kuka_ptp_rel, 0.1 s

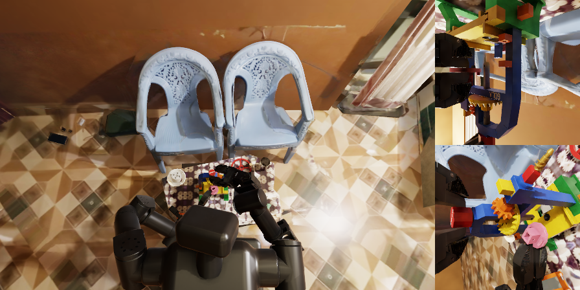R joints -9 -15 29 -135 -154 -72 -61, 399 9 295, 35 68 -65, -89 46 1, 32. L joints -51 27 -135 -95 -169 -47 -83, 336 37 144, 84 -55 0, 0 0 100, 7. Camera 35 -27 1405, 43 2 -90, 2 -100 -1

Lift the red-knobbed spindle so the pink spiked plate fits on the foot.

R: PTP_REL {A1 -2.15, A2 -0.79, A3 0.23, A4 0.07, A5 -0.58, A6 -0.99, A7 -2.06}
R: GRIP(0.0)
L: GRIP(0.0)
